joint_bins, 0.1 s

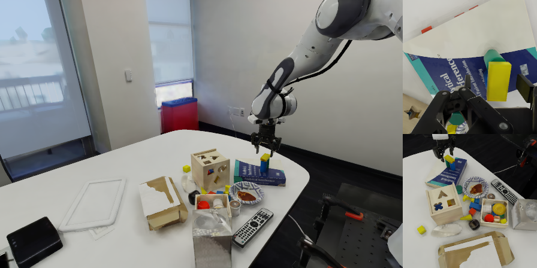R joints -42 50 4 -98 -6 150 -129, 527 -397 126, 2 -1 -100, -100 -8 -2, 65. Camera 155 518 612, 60 -71 -37, -77 -63 -4

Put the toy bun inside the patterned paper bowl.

133 121 127 119 130 131 148 217
